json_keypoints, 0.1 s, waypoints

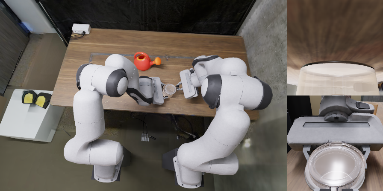R 461 -180 85, -14 80 -58, 99 16 -1, 10. L 448 -99 38, 15 -90 -42, 99 16 0, 78. Camera -35 25 1100, 38 2 -92, 6 -100 0
{"right": {"points": [477.5, -276.6, 154.8, 446.2, -182.5, 85.5, 475.8, -177.7, 85.3]}, "left": {"points": [430.4, 8.9, 88.2, 496.2, -90.7, 37.8, 399.8, -106.7, 38.3]}}

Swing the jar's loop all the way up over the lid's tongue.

{"right": {"points": [475.9, -261.0, 151.4, 444.0, -166.6, 82.5, 476.2, -161.5, 82.2]}, "left": {"points": [428.7, 13.8, 78.5, 490.3, -86.4, 27.4, 400.9, -100.8, 28.0]}}
